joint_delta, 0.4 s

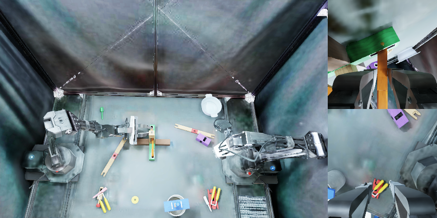R joints 0 -44 33 -1 92 71, 0 -310 251, 0 14 -99, 36 -93 -13, 21. L joints 29 18 44 -157 37 17, 175 22 64, 21 -87 -45, 91 0 42, 15. Camera -253 -18 1228, 43 -3 -90, 1 -100 3

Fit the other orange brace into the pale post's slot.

R500500500500500500499 L461510523370541660485
